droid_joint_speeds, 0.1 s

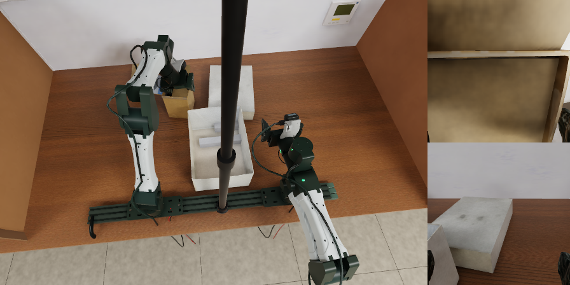R joints 6 0 0 -5 0 4, 240 -217 188, 99 12 -8, 12 -99 -5, 93. L joints -10 128 116 -70 16 -1, 455 119 138, 11 -31 -95, -19 -94 28, 93. Camera -190 34 890, 46 -3 -89, -9 -100 -2

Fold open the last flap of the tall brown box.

[0.00, 0.00, 0.00, 0.00, 0.00, 0.00, 0.00, 0.06, -0.03, -0.11, 0.05, 0.38, 0.03, 0.00]
